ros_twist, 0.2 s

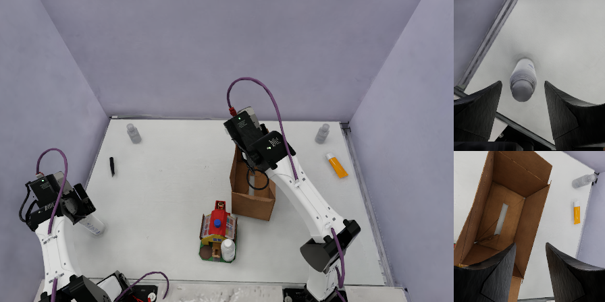R 369 -121 305, 70 -12 -71, 22 -90 37, 40. L 227 465 146, 46 34 -82, 59 -81 0, 61. Camera -86 -35 980, 56 2 -83, 2 -100 -1

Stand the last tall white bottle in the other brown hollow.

right_twist: {linear: {x: 0.054, y: -0.036, z: -0.072}, angular: {x: -0.06, y: -0.08, z: -0.25}}
right_gripper: {position: 0.040}
left_twist: {linear: {x: 0.000, y: 0.000, z: 0.000}, angular: {x: 0.00, y: 0.00, z: 0.00}}
left_gripper: {position: 0.062}
